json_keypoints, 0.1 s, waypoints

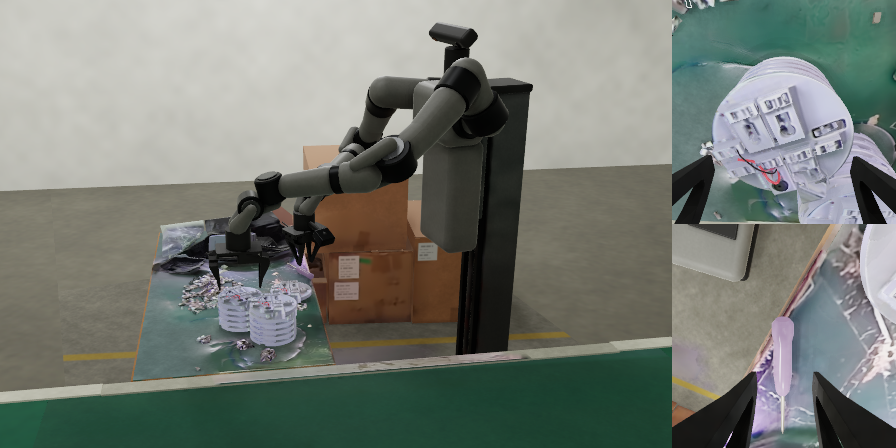R 335 -132 48, -1 1 -100, 96 29 0, 35. L 559 77 103, 1 1 -100, -98 18 -1, 88. Camera 920 1698 850, -32 -88 -34, -94 35 0
{"right": {"points": [335.6, -133.0, 168.3, 308.7, -139.9, 48.4, 361.2, -124.2, 48.2]}, "left": {"points": [558.4, 75.9, 222.7, 506.2, 86.1, 102.3, 612.7, 66.9, 103.2]}}

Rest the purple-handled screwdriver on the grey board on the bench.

{"right": {"points": [333.7, -132.5, 164.8, 307.1, -141.5, 44.9, 360.3, -126.1, 44.7]}, "left": {"points": [558.1, 76.2, 222.6, 505.1, 86.4, 102.2, 613.3, 66.8, 103.1]}}
